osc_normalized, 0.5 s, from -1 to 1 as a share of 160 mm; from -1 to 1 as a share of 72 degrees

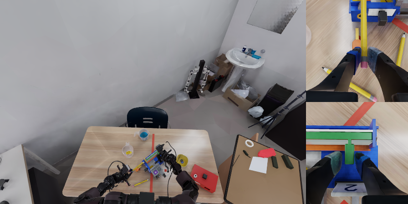R 388 -51 86, 46 40 -79, 66 -75 1, 17. L 249 149 94, 54 -61 -58, -75 -66 0, 8. Camera -66 -15 1238, 67 3 -74, 5 -100 1

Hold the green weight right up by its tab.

[0.005, -0.011, 0.052, -0.002, 0.000, -0.001, 1.00, 0.000, 0.000, 0.000, 0.000, 0.000, 0.000, 1.00]
